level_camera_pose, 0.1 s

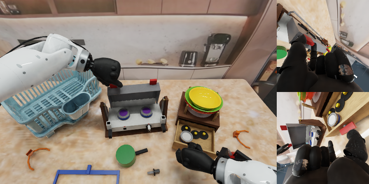R 204 601 258, 20 79 58, 94 0 -33, 61, tips -24 -116 191, -19 -184 191, -10 -140 106, 3 -137 95, 18 -130 87. L -110 427 469, -1 99 15, 99 0 11, 27, tips -4 134 182, -3 174 179, -15 141 92, 4 140 85, 17 139 82. Camera 692, -1 71 70, 100 1 0
R551650315520579558594500467061t500500500i500500500m500500500r500500500l500500500 L472607367499599515599500511027t500500500i500500500m500500500r500500500l500500500

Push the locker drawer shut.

R552652319520579558594500467060i500501500 L472607367499599515599499511000i500501500
